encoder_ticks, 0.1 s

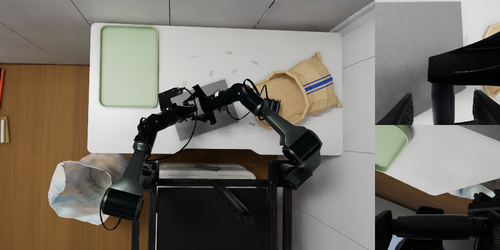R joints 41 121 -88 56 54 63, 258 124 169, -19 72 -67, -83 -48 -28, 71. L joints -13 77 -34 -58 34 13, 260 133 175, 34 -57 -75, 19 -74 65, 44. Camera 160 190 1116, 4 -6 -100, 2 -100 6
2516,3428,1043,2682,2662,2769,71,1898,2922,1657,1385,2432,2194,44

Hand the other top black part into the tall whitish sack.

2518,3427,1040,2683,2661,2768,30,1901,2925,1661,1376,2437,2209,44
